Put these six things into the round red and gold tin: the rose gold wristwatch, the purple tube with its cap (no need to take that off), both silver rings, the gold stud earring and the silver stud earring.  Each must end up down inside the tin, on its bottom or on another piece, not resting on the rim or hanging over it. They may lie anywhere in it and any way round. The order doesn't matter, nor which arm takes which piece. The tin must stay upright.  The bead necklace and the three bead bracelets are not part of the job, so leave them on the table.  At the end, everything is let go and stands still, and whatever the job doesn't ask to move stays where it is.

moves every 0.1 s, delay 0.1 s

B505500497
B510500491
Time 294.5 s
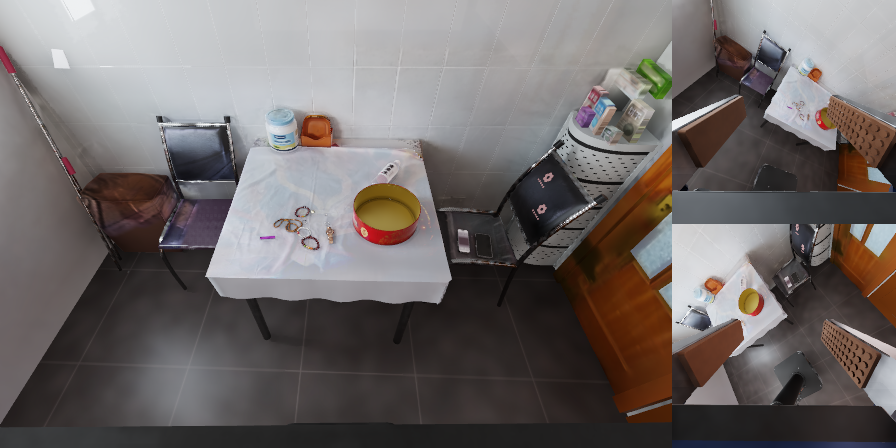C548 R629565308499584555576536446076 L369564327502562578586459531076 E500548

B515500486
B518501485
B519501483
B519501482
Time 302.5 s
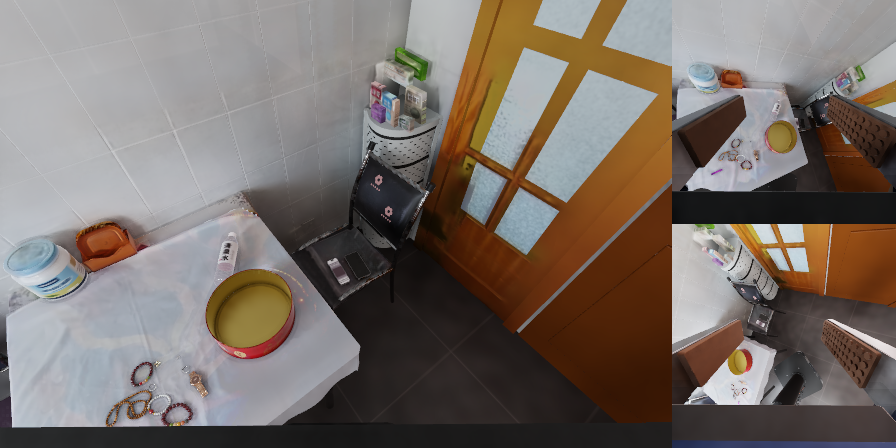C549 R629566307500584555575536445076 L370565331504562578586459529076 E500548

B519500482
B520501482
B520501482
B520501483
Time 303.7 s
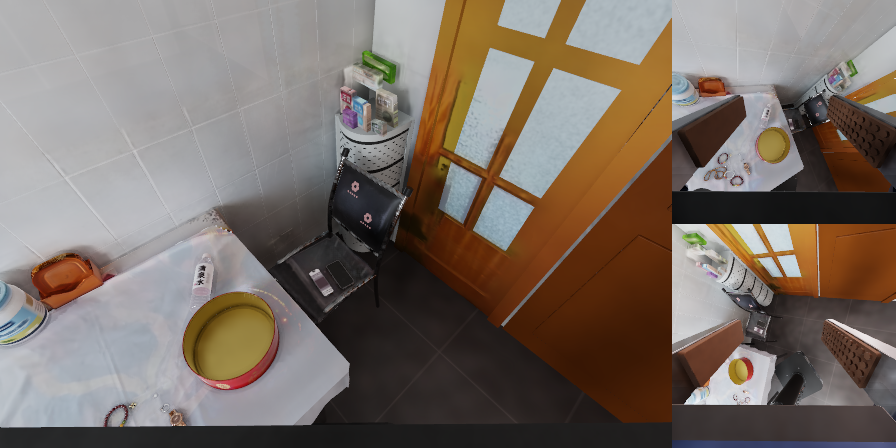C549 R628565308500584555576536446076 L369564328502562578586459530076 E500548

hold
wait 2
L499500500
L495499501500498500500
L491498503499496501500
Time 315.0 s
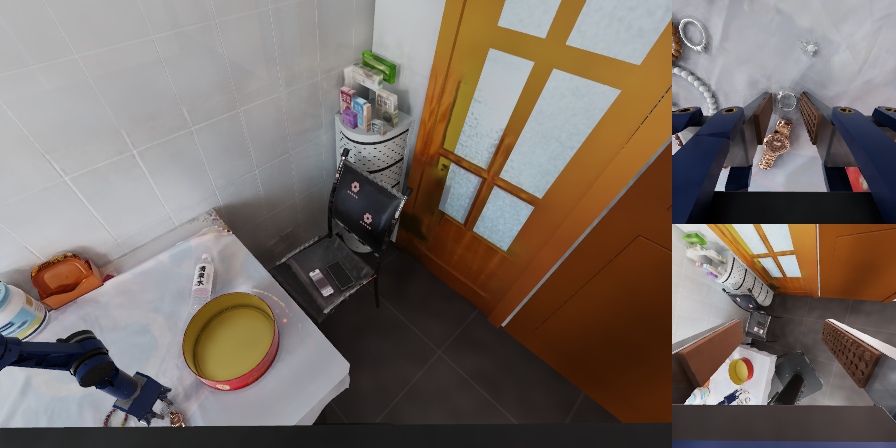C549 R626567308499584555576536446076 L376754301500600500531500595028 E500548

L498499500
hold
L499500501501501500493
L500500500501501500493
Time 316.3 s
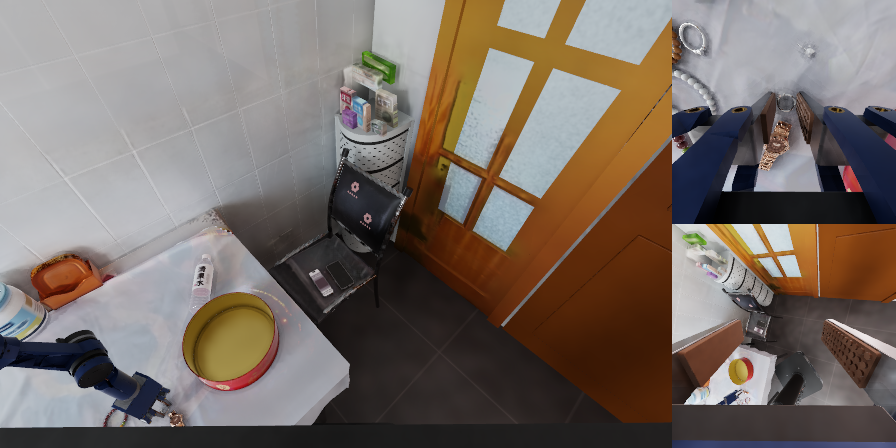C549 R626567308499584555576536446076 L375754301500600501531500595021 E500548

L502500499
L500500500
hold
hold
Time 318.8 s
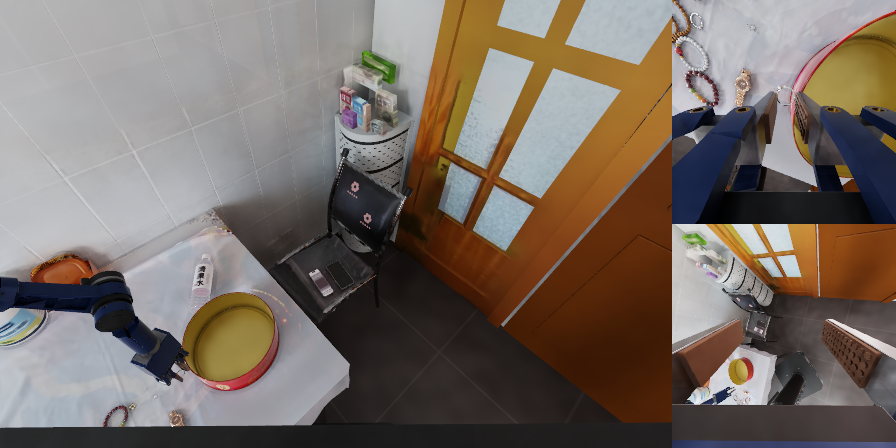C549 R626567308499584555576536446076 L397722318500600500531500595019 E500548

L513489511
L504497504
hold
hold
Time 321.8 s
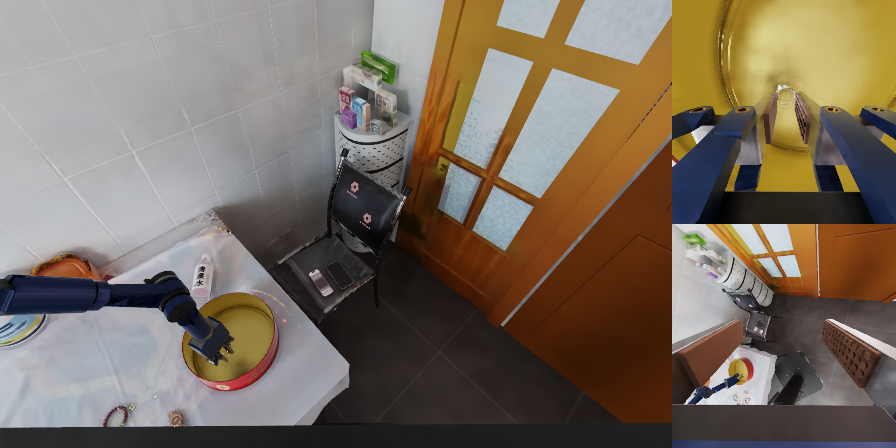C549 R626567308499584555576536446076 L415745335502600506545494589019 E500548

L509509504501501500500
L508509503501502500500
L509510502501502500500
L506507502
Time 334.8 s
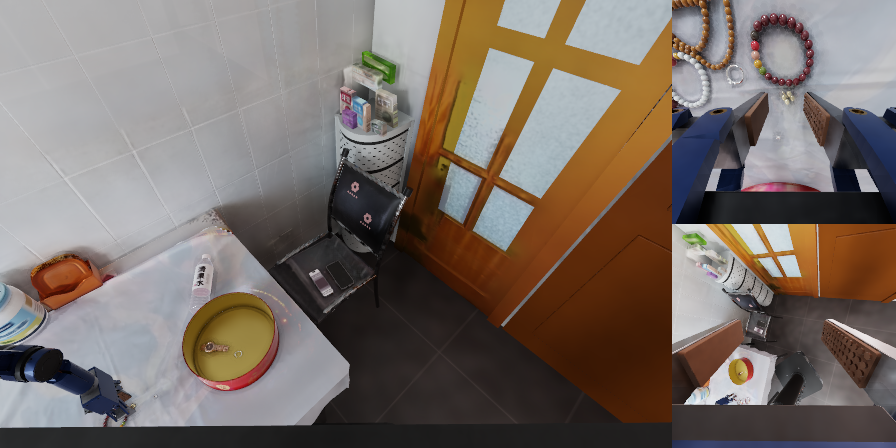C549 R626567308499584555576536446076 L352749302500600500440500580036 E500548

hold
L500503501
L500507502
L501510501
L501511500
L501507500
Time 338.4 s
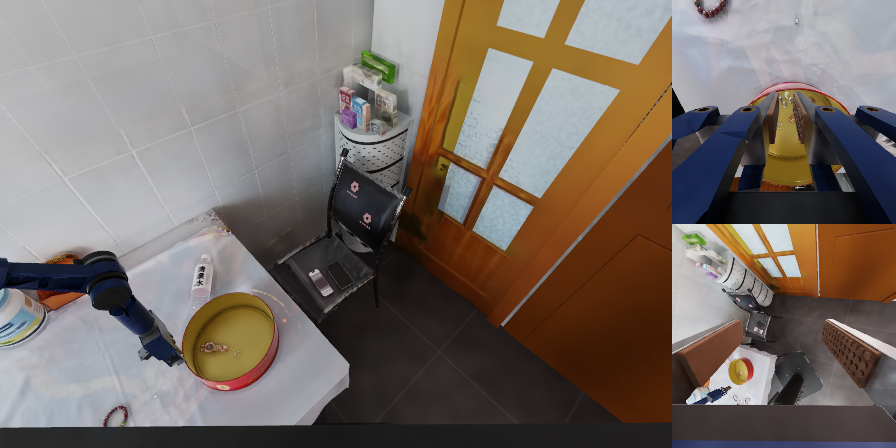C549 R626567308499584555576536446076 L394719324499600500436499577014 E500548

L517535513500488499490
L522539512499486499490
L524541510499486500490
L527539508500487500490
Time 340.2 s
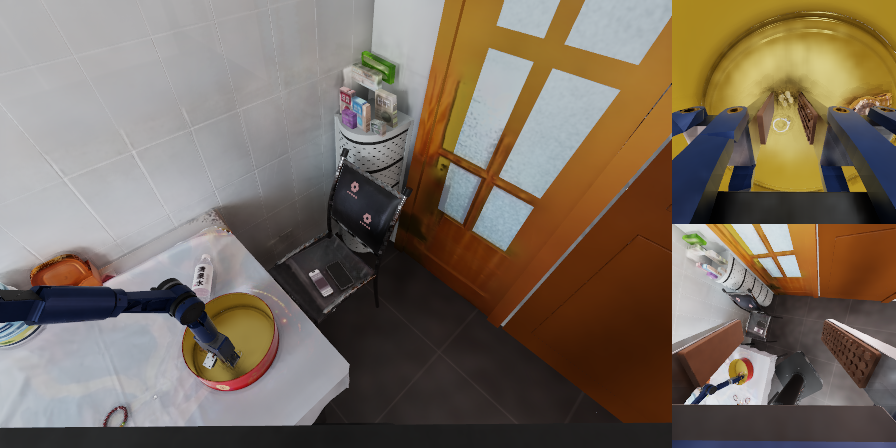C549 R626567308499584555576536446076 L415751332500600500409500542027 E500548

hold
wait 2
L500491500
L500481500
L495469499500505500500
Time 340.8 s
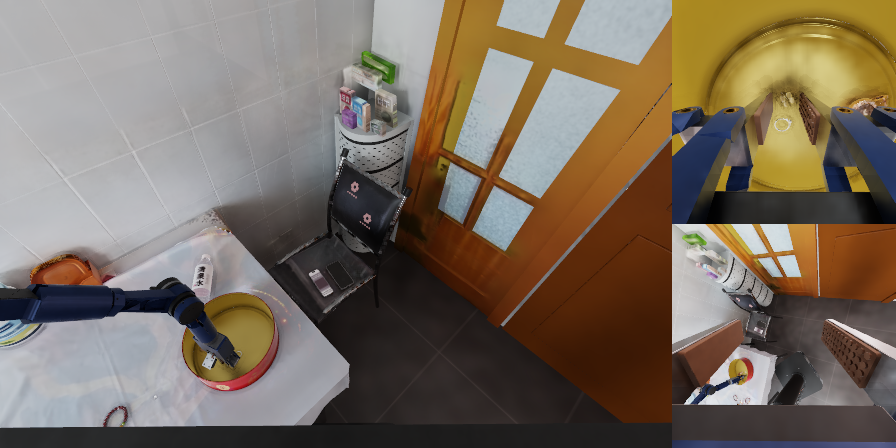C549 R626567308499584555576536446076 L415748331500600500409500542027 E500548

L490462498500509500500
L479458494501510500500
L471456490501510500500
L465460487500510500500
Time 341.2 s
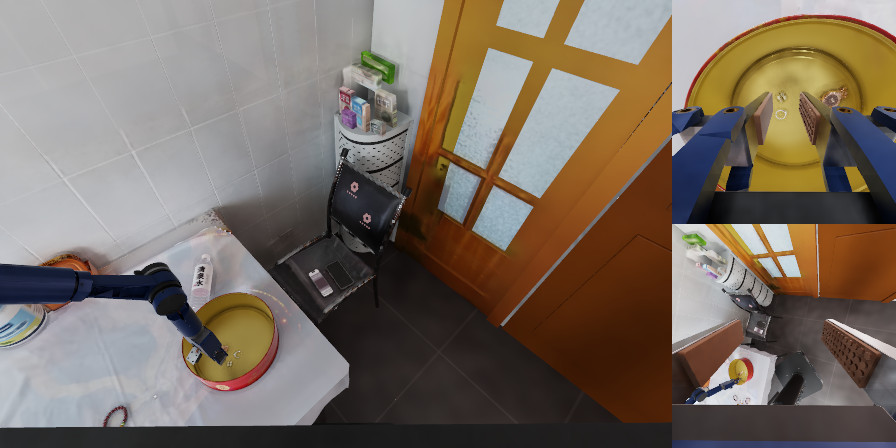C549 R626567308499584555576536446076 L408730328500600500416500555027 E500548

L462464486500510500500
L464470486500510501500
L468475487500510501500
L482487494501505500500
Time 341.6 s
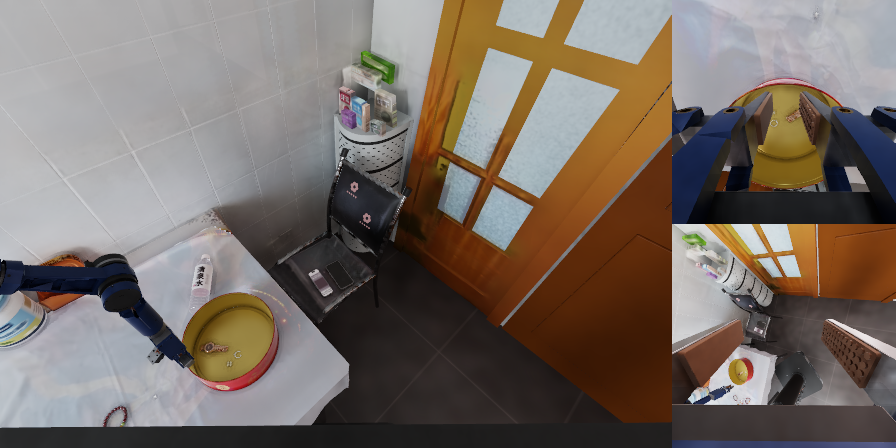C549 R626567308499584555576536446076 L394717322500600500427500568027 E500548

L494497499
hold
hold
hold
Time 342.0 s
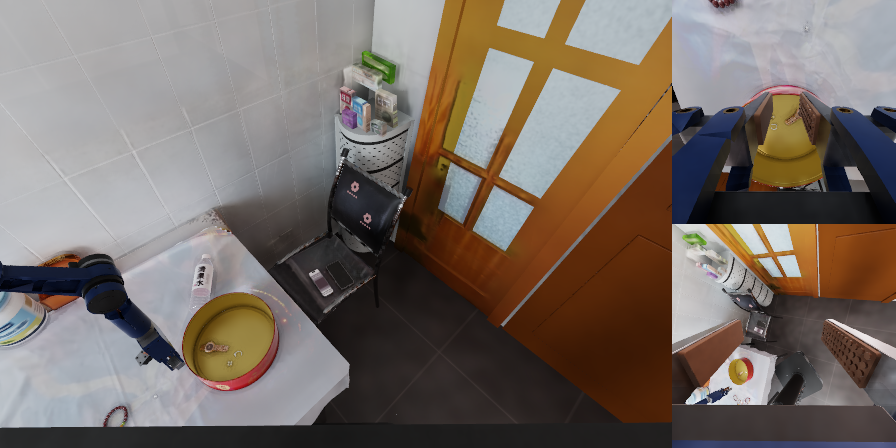C549 R626567308499584555576536446076 L392716322500600500427500568027 E500548

L496507498499500500500
L486528491498499498500
L471550482497499497500
L455561475
L445561472500499501500
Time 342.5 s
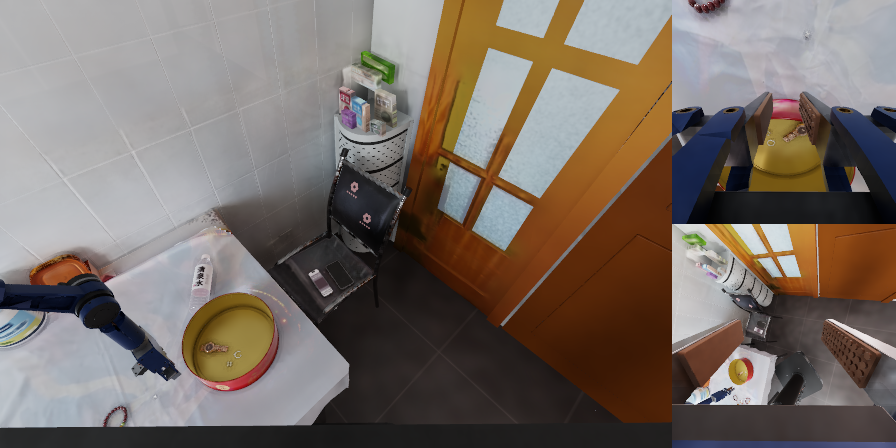C549 R626567308499584555576536446076 L381734316503600498428504569028 E500548

L444549476502499503500
L462530480501500503500
L486511491
L498502497
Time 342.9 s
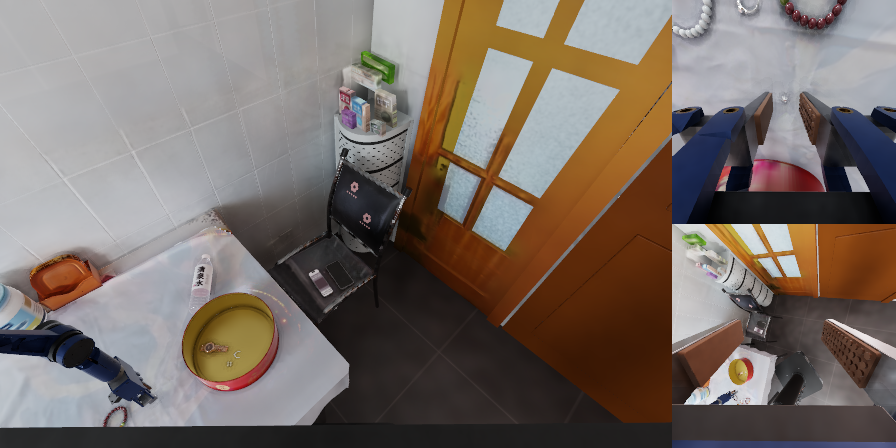C549 R626567308499584555576536446076 L365749308500600500427500568028 E500548

hold
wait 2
L502504502
L503507504
L503511502
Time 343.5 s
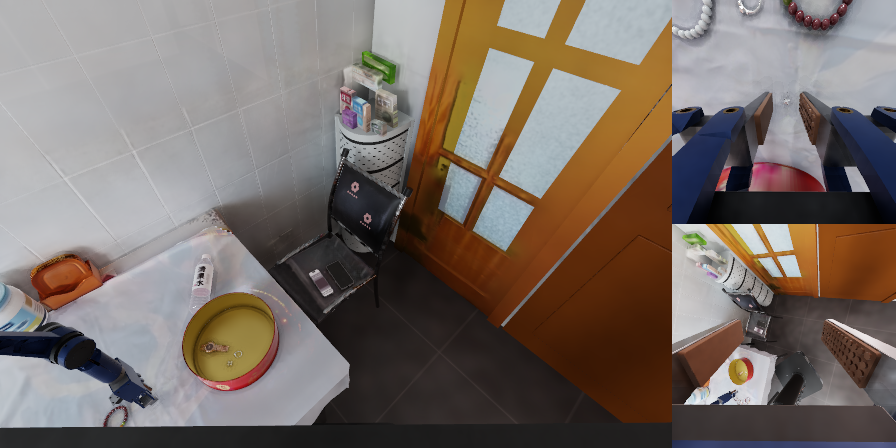C549 R626567308499584555576536446076 L366750309500600500427500568028 E500548

L501513500
L501509499
L501504499
L501501500500500500478
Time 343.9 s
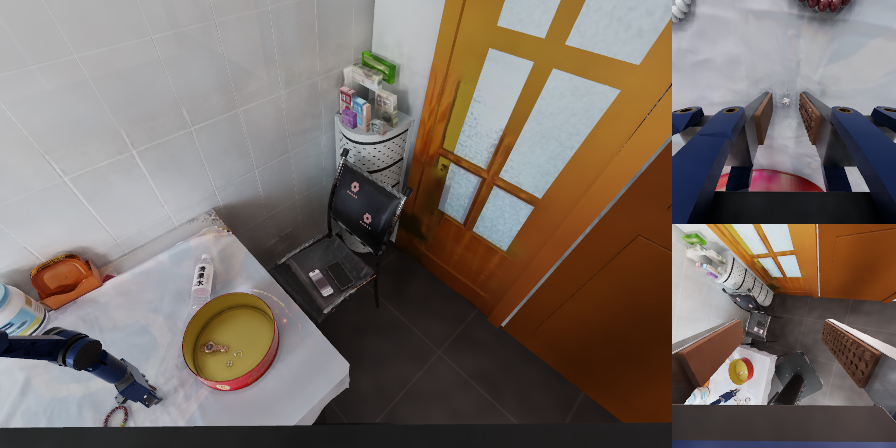C549 R626567308499584555576536446076 L366754309500600500427500568028 E500548

L500500500500500500478
L500500500500500500486
hold
hold
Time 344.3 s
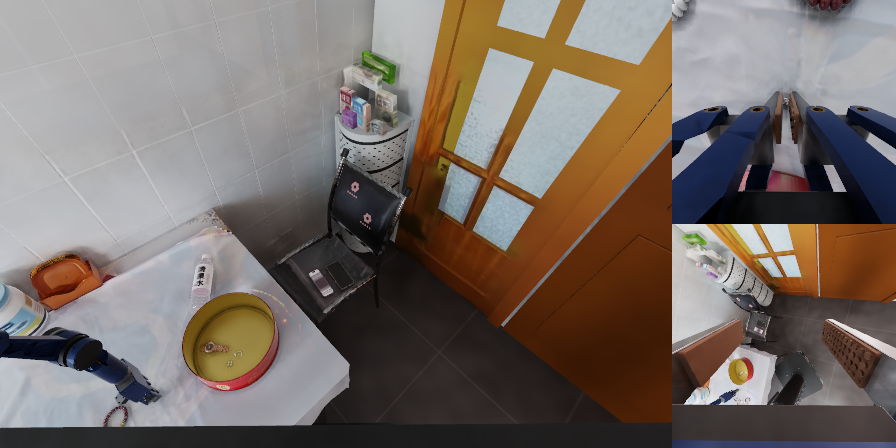C549 R626567308499584555576536446076 L366754309500600500427500568007 E500548

hold
L500491500
L500482500
L505474504
L511468507
L519466514
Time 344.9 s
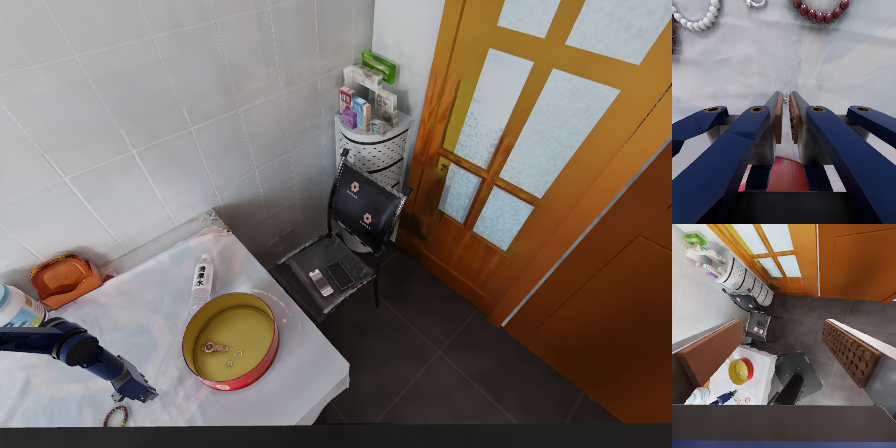C549 R626567308499584555576536446076 L369744310500600499426501568007 E500548

L525466517
L530467520
L531469520
L532472520
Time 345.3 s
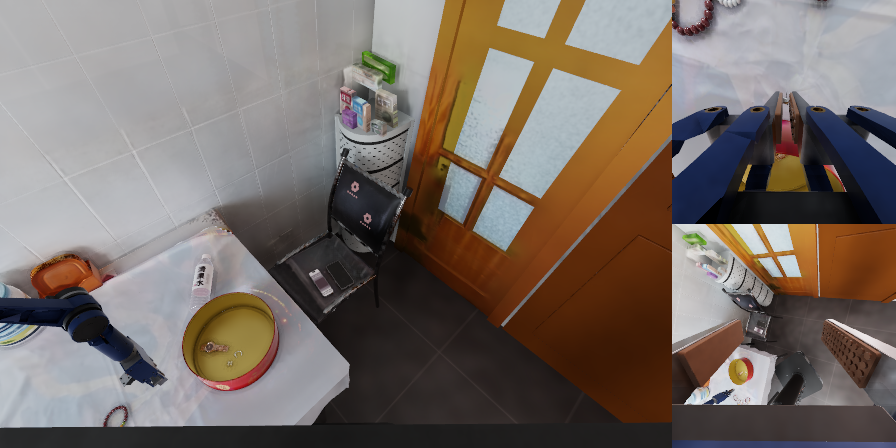C549 R626567308499584555576536446076 L380730317500600499427500568007 E500548

L533472520
L530475518
L525480516
L514489509
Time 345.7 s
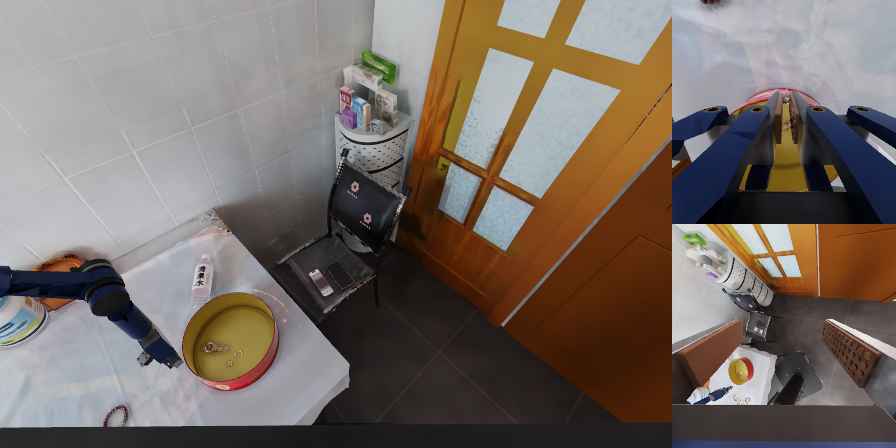C549 R626567308499584555576536446076 L392720324500600500427500568007 E500548

L505497503
hold
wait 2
L502503502
L507512509501499500500
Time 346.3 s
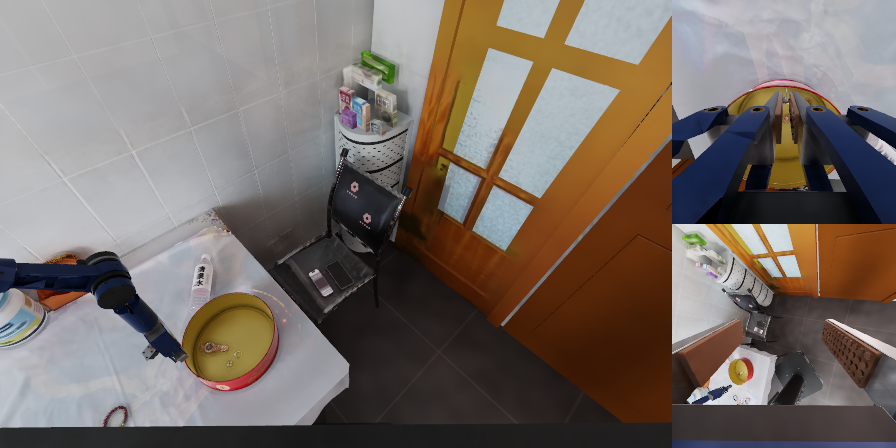C549 R626567308499584555576536446076 L394719325500600500427500568007 E500548

L516523517503499499500
L526531522504500498500
L532537524504500498500
L538539523504500498500
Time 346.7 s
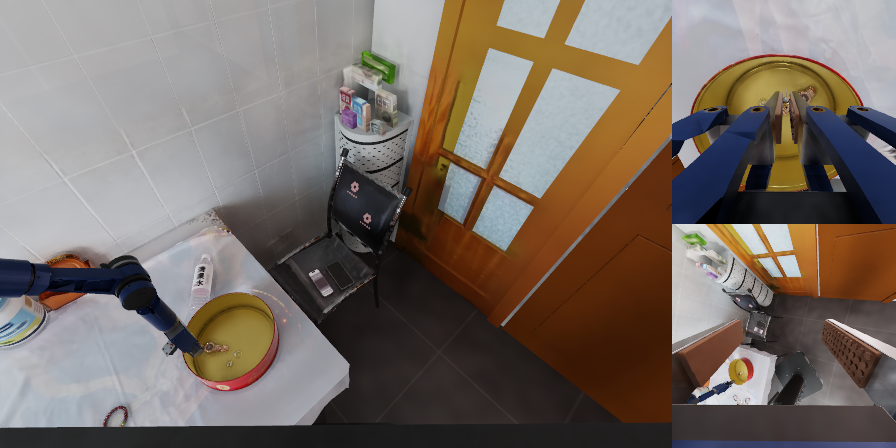C549 R626567308499584555576536446076 L403731335502600506426498567007 E500548

L541537520504500498500
L544535517504500498500
L542530512504500498500
L536523507504500499500
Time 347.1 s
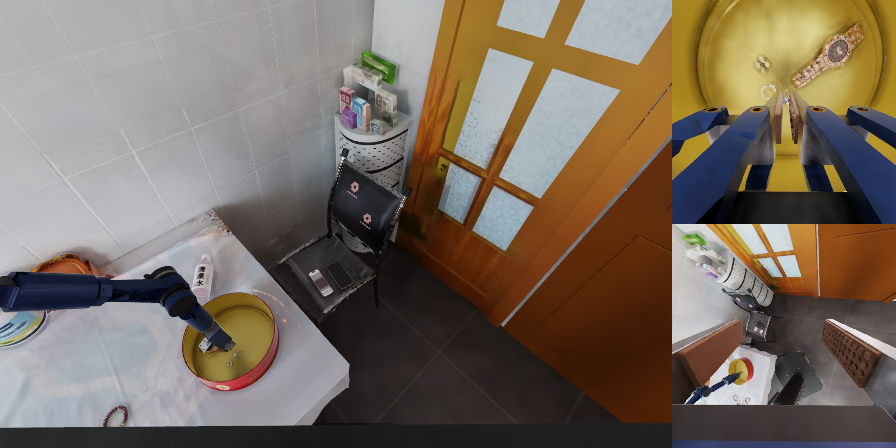C549 R626567308499584555576536446076 L420746344504599512426495567007 E500548

L529517504503500499500
L518509501
L507503500
L502500500
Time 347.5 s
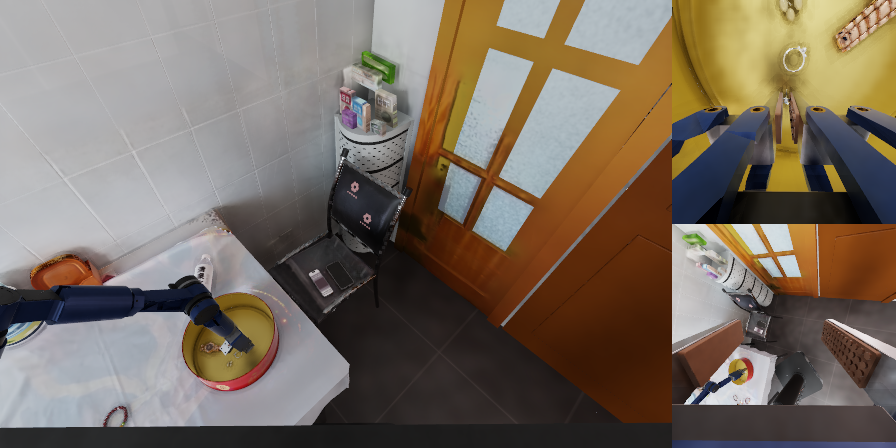C549 R626567308499584555576536446076 L428751345505599515426494567007 E500548

hold
hold
hold
L500500500500500500526
L500500500500500500526
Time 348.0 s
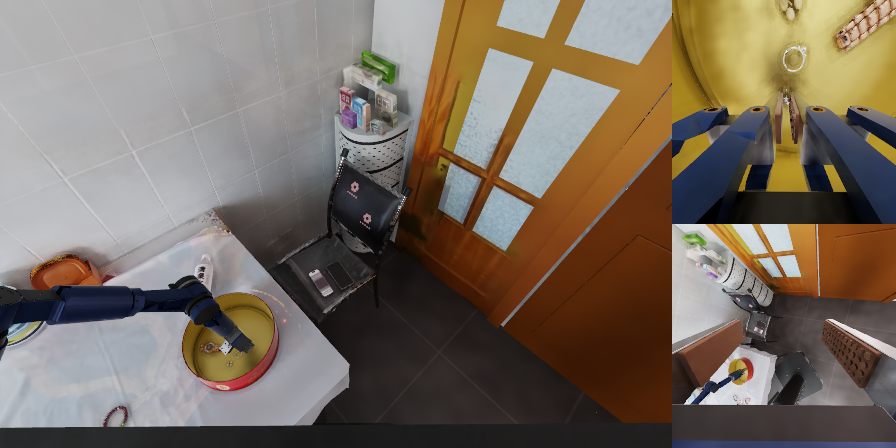C549 R626567308499584555576536446076 L427751345505599515426494566012 E500548

L500500500500500500520
hold
hold
hold
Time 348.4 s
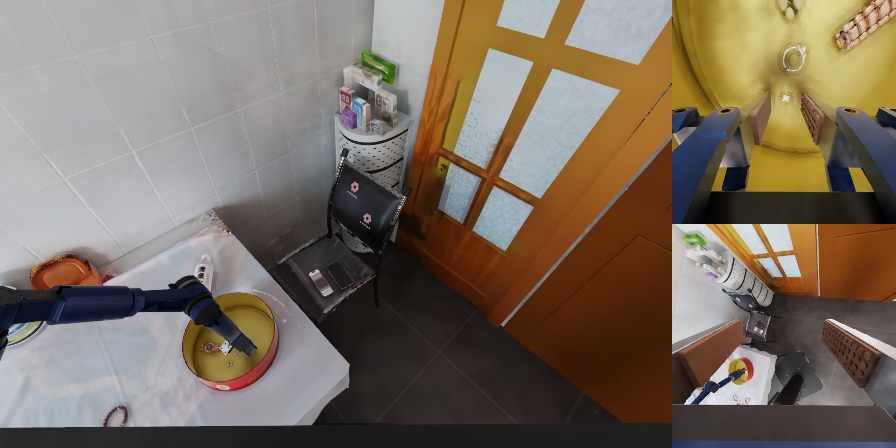C549 R626567308499584555576536446076 L427751345505599515426494566031 E500548

hold
L500491500
L500482500
L495473497
L491469491
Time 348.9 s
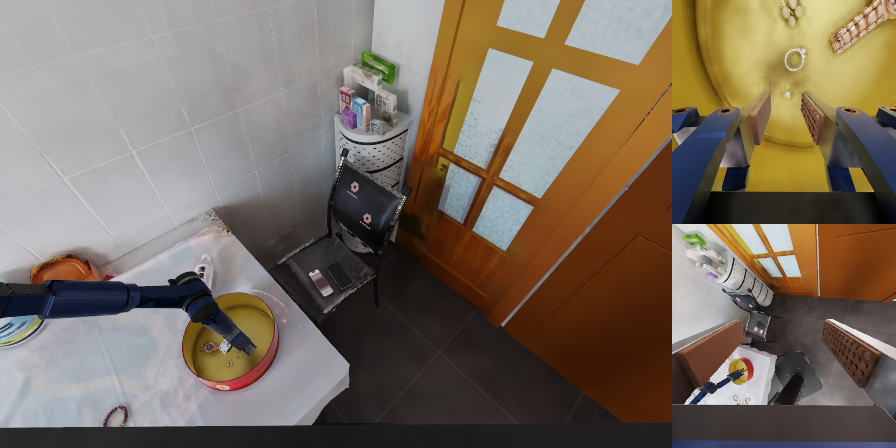C549 R626567308499584555576536446076 L427744343506599515425495566031 E500548

L483466485
L478466479
L476469476
L475470474
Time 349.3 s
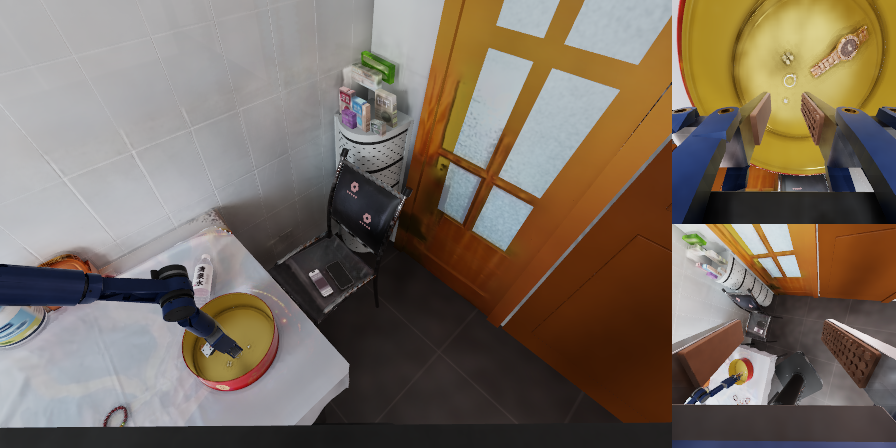C549 R626567308499584555576536446076 L420730335506599515425494566031 E500548

L474471473
L474472473
L477477477
L479480479
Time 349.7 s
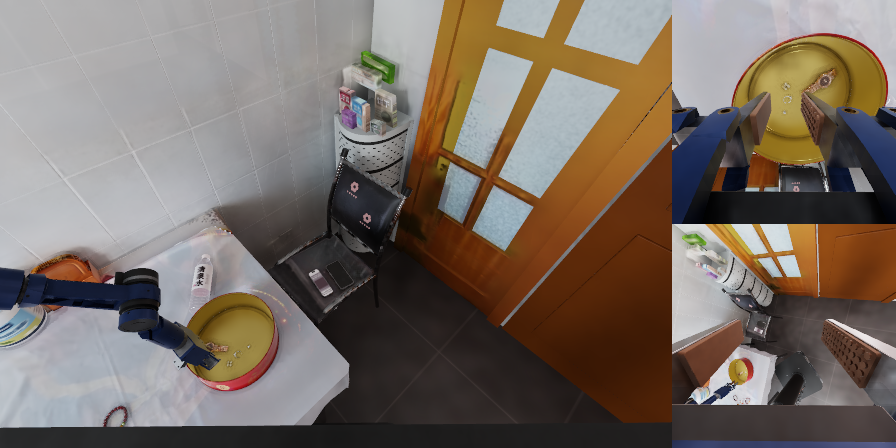C549 R626567308499584555576536446076 L410719323506599515425494566031 E500548

L488489488
L496497497
hold
hold
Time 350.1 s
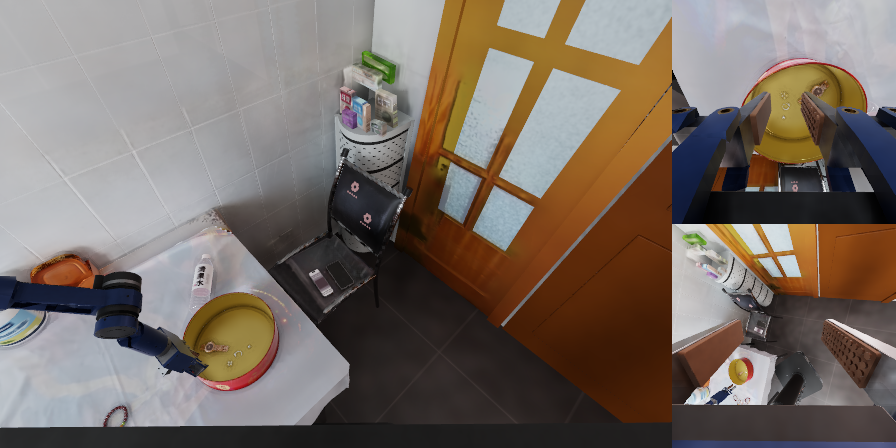C549 R626567308499584555576536446076 L407716321506599515425494566031 E500548

hold
L494506495
L476522480498499502500
L453540457495498504500
L433552434492497505500
L420554413490497506500
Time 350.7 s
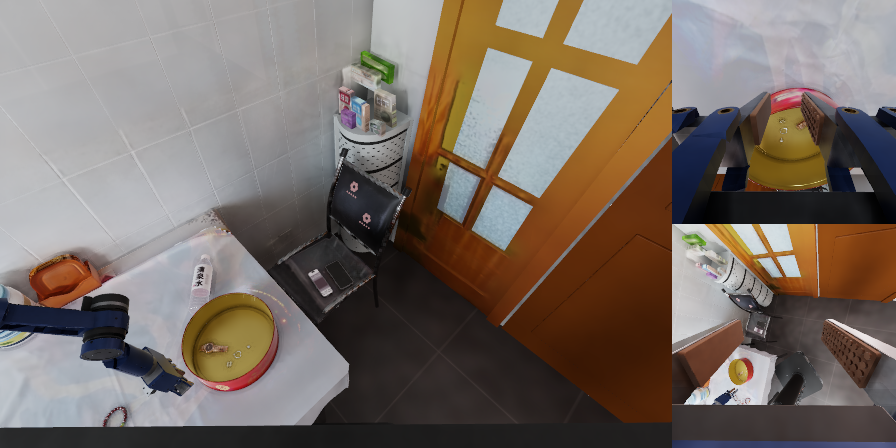C549 R626567308499584555576536446076 L390731304501600509424495565031 E500548

L413548397489499506500
L413537389489500506500
L422524393489500506500
L442511413491501505500
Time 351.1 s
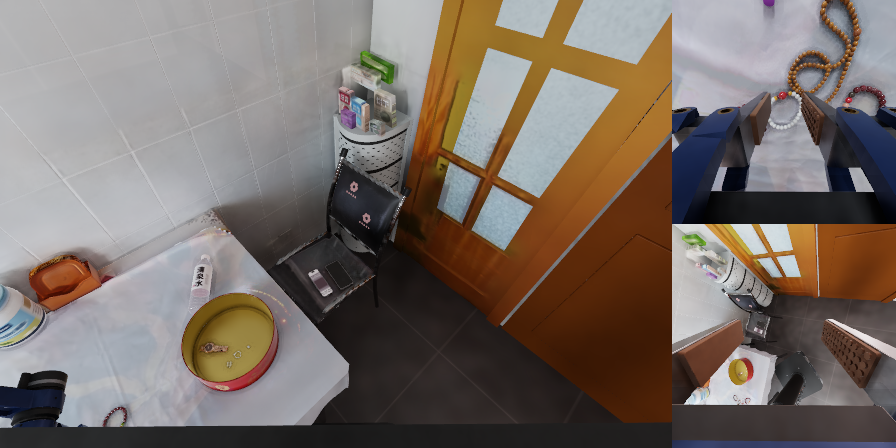C549 R626567308499584555576536446076 L355747261493600494424499565031 E500548

L464504444495501503500
L487501479
L497500496
hold
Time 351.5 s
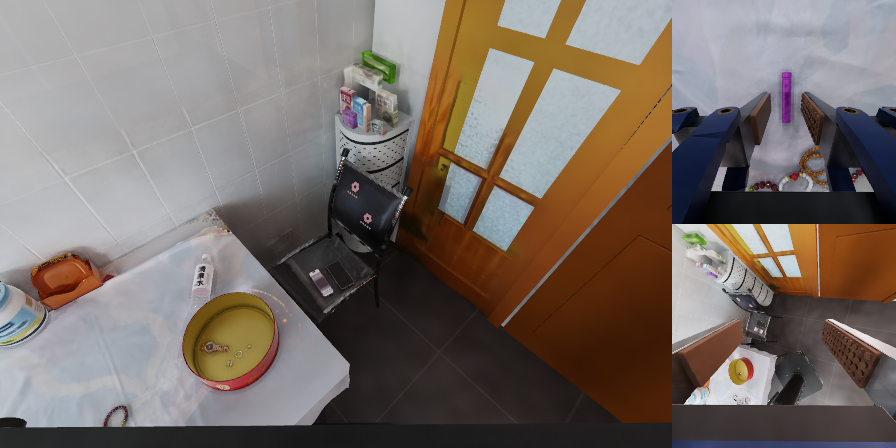C549 R626567308499584555576536446076 L346748246490599489425500566031 E500548

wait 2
L501503501
L501507502
L501510501
L501512500
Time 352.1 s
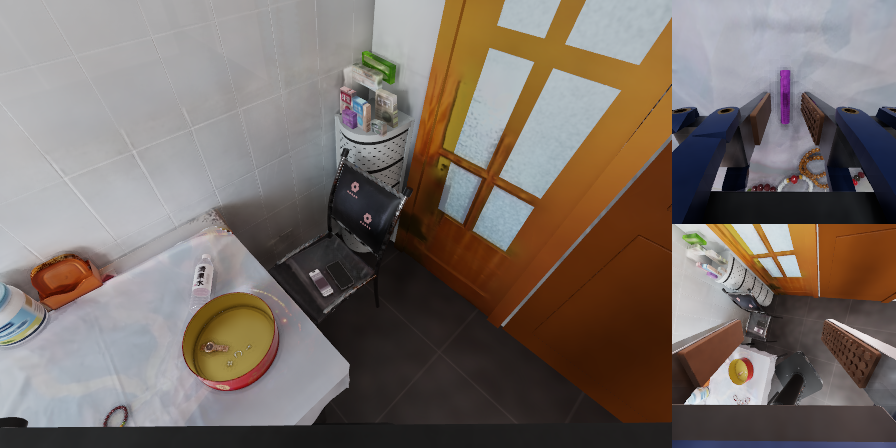C549 R626567308499584555576536446076 L346751247490599489425499566031 E500548

L501508500
L501504500
L500501500500500500476
L500500500500500500476
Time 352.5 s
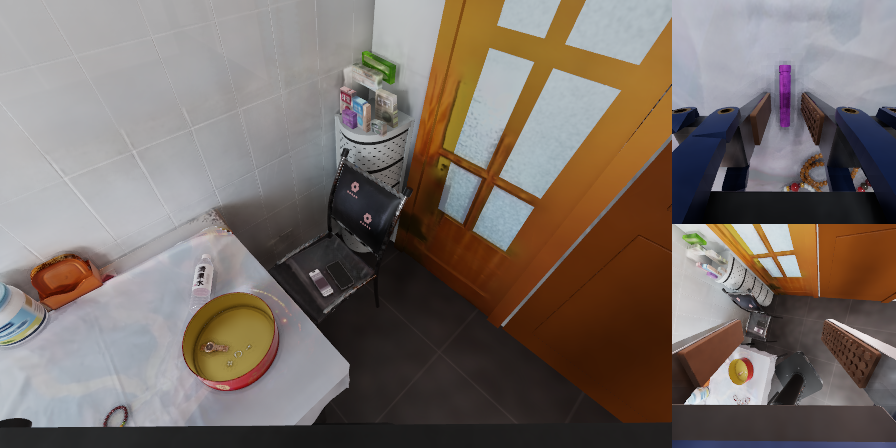C549 R626567308499584555576536446076 L346753247490599489425499566023 E500548

L500500500500500500484
L500500499
hold
hold
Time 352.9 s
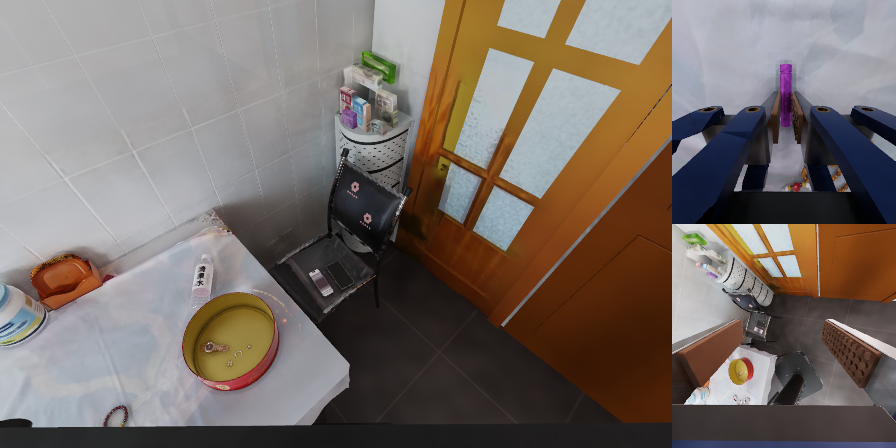C549 R626567308499584555576536446076 L347753247490599489425500566010 E500548

L500491500
L500482500
L507475512
L515470523
L521468532
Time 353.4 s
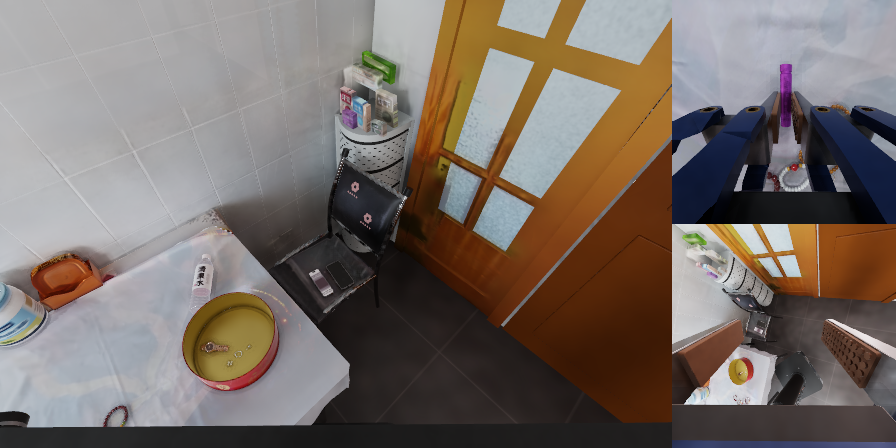C549 R626567308499584555576536446076 L350743251490599489425500566010 E500548

L523467536
L525468538
L525467539
L526467539
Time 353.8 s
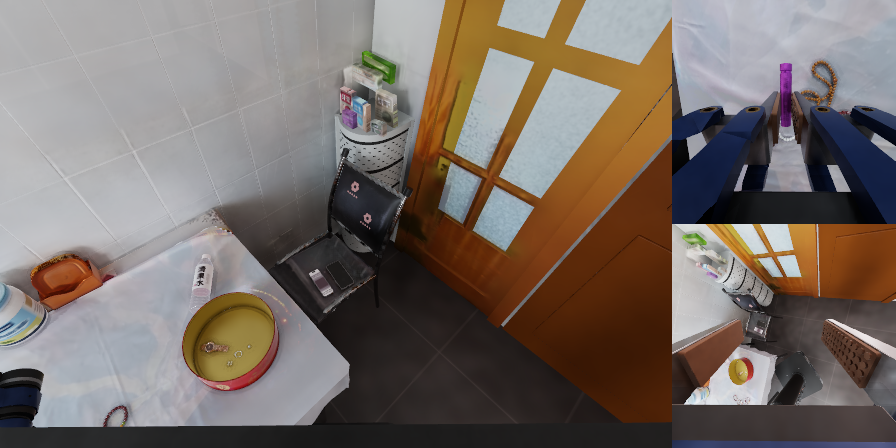C549 R626567308499584555576536446076 L360729266490599489425500566010 E500548

L526467539
L527468540
L527468540
L527469539
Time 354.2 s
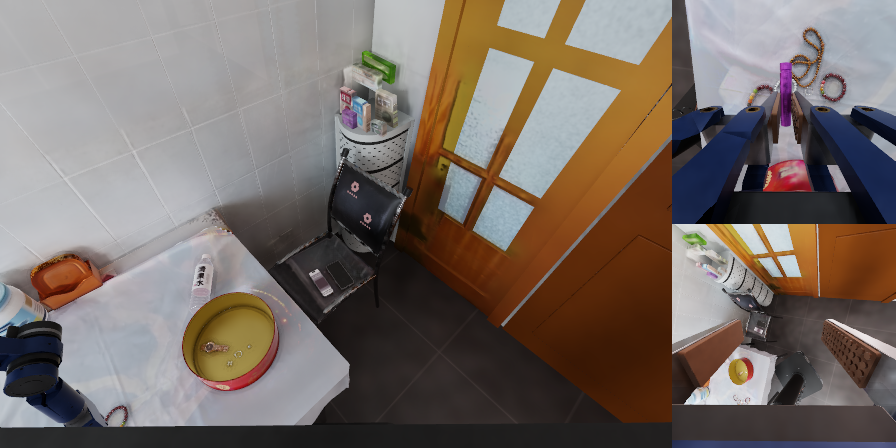C549 R626567308499584555576536446076 L371716282490599489424499566010 E500548

L527468540
L527468540
L527468540
L528468540
